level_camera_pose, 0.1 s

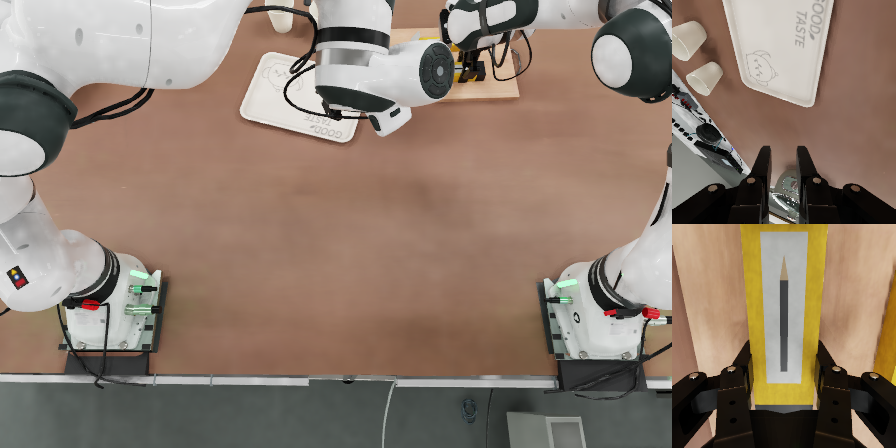R 323 999 803, -1 100 0, -3 0 100, 45. L -30 742 564, -45 74 50, -26 43 -87, 22. Camera 1028, -1 94 35, 100 1 0
R581750451499600500497500600045 L492685391455574550474543413022

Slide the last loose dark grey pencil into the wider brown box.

R581751450499600500497499600005 L493685391455574550474543413022
